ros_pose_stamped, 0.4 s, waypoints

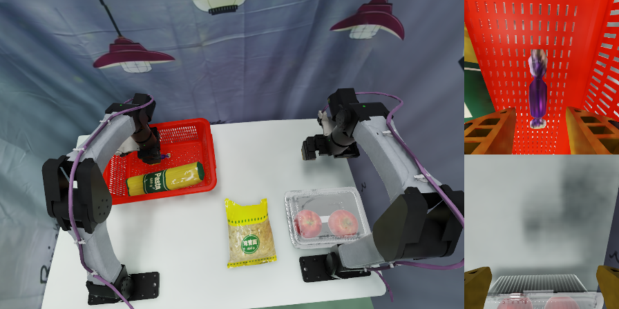R 313 -321 124, 7 -1 -100, -4 -100 1, 92. L 410 226 43, 0 0 -100, 100 9 0, 43. Camera 32 -19 803, 42 -3 -91, -9 -100 -1
right_pose: {position: {x: 0.3128, y: -0.3208, z: 0.1237}, orientation: {x: 0.999, y: -0.020, z: 0.036, w: 0.004}}
right_gripper: {position: 0.0918}
left_pose: {position: {x: 0.4105, y: 0.2260, z: 0.0432}, orientation: {x: -0.674, y: -0.739, z: -0.001, w: 0.000}}
left_gripper: {position: 0.0425}

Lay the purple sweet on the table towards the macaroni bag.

right_pose: {position: {x: 0.3059, y: -0.3193, z: 0.1251}, orientation: {x: 1.000, y: -0.020, z: 0.000, w: 0.002}}
right_gripper: {position: 0.0921}
left_pose: {position: {x: 0.4064, y: 0.2233, z: 0.0234}, orientation: {x: -0.677, y: -0.736, z: 0.001, w: 0.003}}
left_gripper: {position: 0.0437}
